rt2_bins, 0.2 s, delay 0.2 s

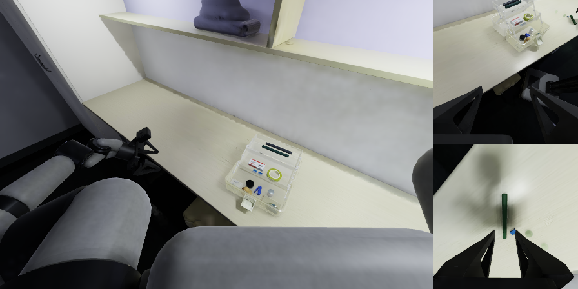R 108 -487 64, 0 -1 -100, 96 27 0, 38. L 462 292 200, 22 -71 -67, -94 -33 4, 90. Base. Camera 62 58 683, 71 1 -71, 1 -100 0

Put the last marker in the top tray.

0 128 129 123 129 128 128 143 128 128 128 128 128 128 1 128 128 128
